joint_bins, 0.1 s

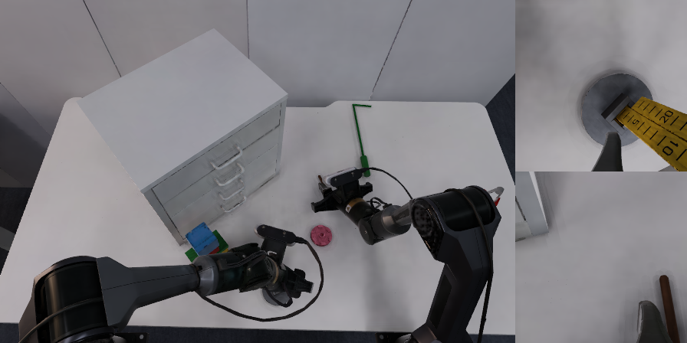R joints 14 118 -36 -6 -44 -2, 405 -186 53, 76 29 -59, 36 -93 -1, 35. L joints -68 103 -58 2 32 -50, 144 -40 117, 12 -27 -95, -34 -91 22, 69. Camera -11 6 892, 48 0 -88, -1 -100 -1

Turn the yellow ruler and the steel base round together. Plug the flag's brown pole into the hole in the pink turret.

128 128 128 128 128 128 90 128 131 122 128 137 115 179
